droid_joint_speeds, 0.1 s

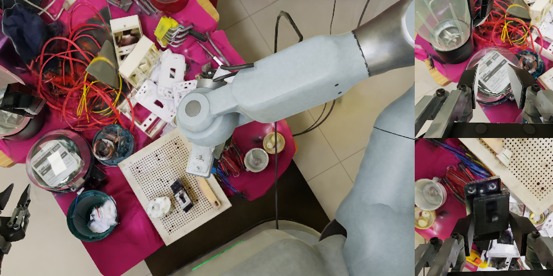R joints 54 49 -92 127 20 -30 -67, 295 -125 130, -2 -3 -100, 69 72 -3, 40. L joints 149 -21 -114 -135 -81 38 9, 395 266 242, 65 -40 -64, -53 -85 0, 33. Camera 194 -57 1060, 12 -7 -99, -50 -87 0

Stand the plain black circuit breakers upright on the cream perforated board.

[0.61, 0.84, -0.63, -0.27, 2.01, -0.63, 1.40, 1.00, 0.00, 0.00, 0.00, 0.00, 0.00, 0.00, 0.00, 0.67]
